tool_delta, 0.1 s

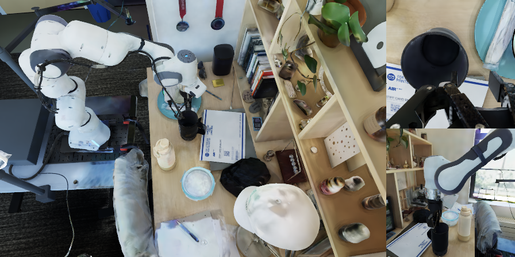R -24 1045 663, 0 100 0, -8 0 100, 45. Camera 1266, 0 89 45, 100 0 0

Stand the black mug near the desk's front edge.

R500500502500500500501
